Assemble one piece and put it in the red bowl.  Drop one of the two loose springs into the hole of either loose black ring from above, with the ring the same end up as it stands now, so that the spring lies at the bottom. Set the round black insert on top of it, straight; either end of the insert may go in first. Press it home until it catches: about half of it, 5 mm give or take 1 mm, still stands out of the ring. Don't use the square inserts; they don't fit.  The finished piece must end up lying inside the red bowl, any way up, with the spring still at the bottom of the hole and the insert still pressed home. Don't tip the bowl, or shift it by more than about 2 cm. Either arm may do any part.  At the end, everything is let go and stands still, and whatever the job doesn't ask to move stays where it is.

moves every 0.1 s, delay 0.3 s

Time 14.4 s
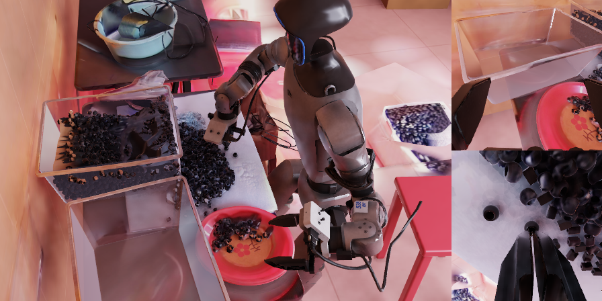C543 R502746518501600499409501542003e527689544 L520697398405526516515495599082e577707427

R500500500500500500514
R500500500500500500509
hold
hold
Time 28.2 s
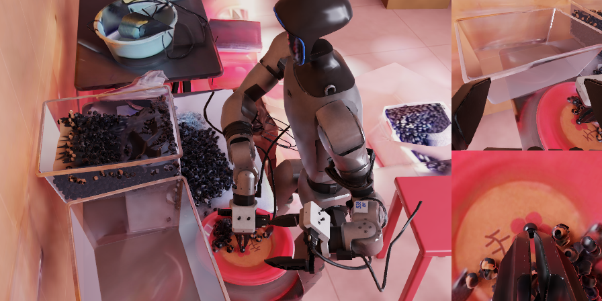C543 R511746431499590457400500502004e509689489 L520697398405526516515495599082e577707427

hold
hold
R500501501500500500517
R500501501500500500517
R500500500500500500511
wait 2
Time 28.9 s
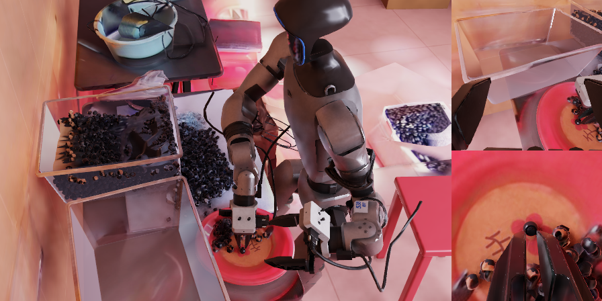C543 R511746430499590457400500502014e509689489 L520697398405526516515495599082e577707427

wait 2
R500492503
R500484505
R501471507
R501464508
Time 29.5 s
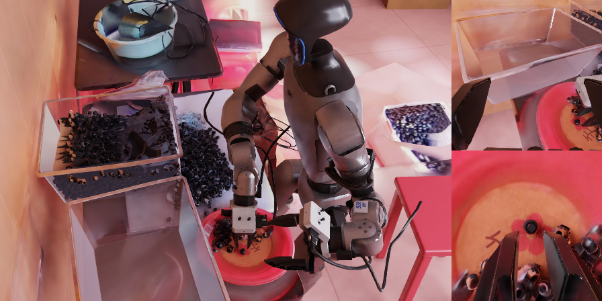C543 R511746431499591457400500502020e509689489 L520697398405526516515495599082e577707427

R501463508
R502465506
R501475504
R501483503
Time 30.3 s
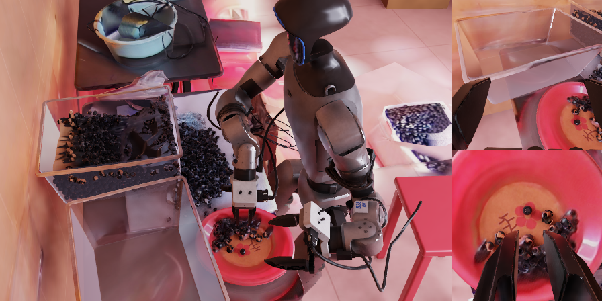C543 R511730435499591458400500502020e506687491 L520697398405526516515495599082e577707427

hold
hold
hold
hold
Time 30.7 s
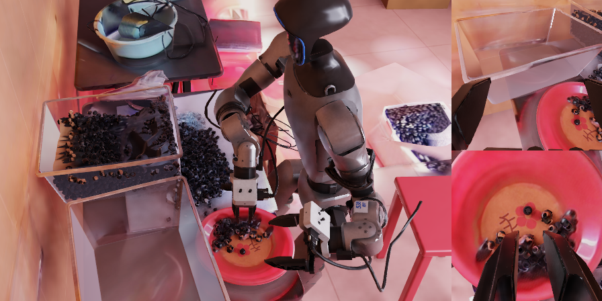C543 R512729435499590457400500502020e505686492 L520697398405526516515495599082e577707427

hold
hold
hold
hold
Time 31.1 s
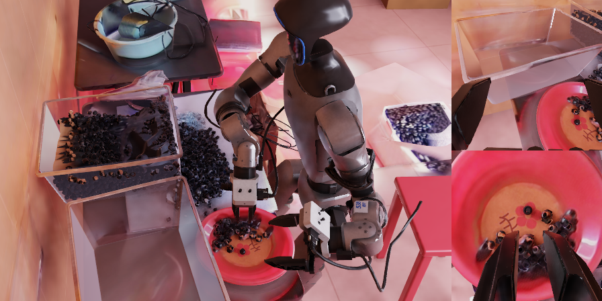C543 R512729435499590457400500502020e505686492 L520697398405526516515495599082e577707427

hold
hold
hold
hold
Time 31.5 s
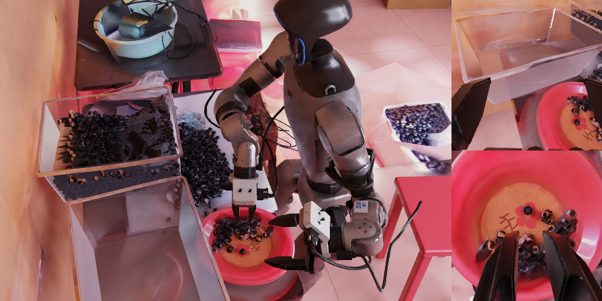C543 R512729435499590457400500502020e505686492 L520697398405526516515495599082e577707427

hold
hold
hold
hold
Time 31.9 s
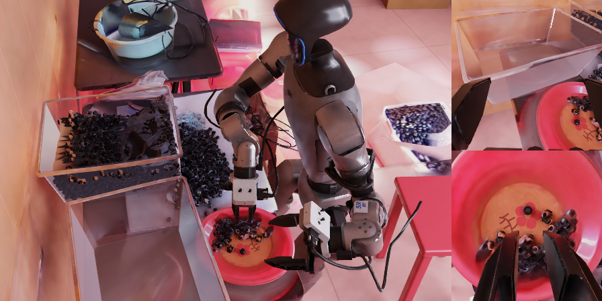C543 R511729435499590457400500502020e505686492 L520697398405526516515495599082e577707427

done
